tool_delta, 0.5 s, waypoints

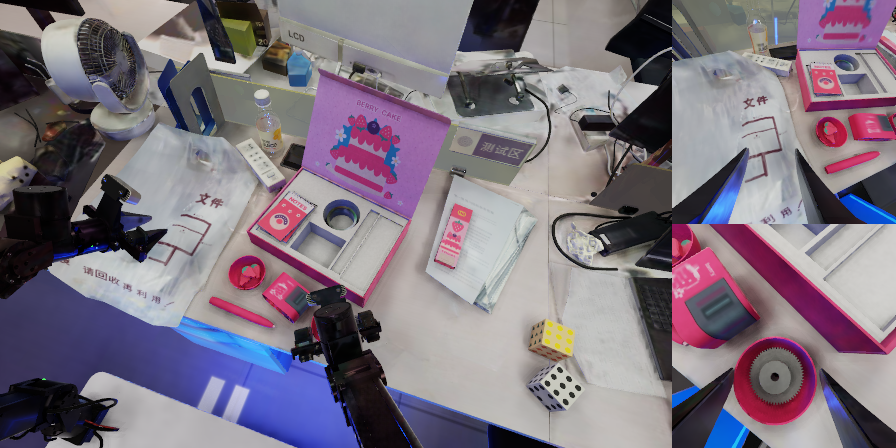R -11 723 194, -15 82 55, 96 0 26, 87. L -364 585 357, 47 64 60, 79 0 -61, 47. Camera 756, 0 85 52, 100 0 0

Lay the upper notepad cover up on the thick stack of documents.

R559496455494504505501 L500500500500500500501
